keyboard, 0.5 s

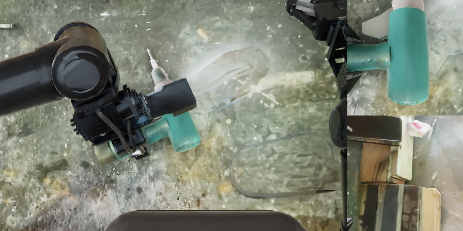R 224 738 408, -13 28 95, 99 1 14, 107. L -114 833 129, 8 100 -4, 37 -6 -93, 42. Camera 857, -5 98 21, 100 6 0

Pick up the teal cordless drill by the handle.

R> d1 r6 s2 i1 q3 l5 x40 L> a3 r2 w9 k1 e6 j1 x42
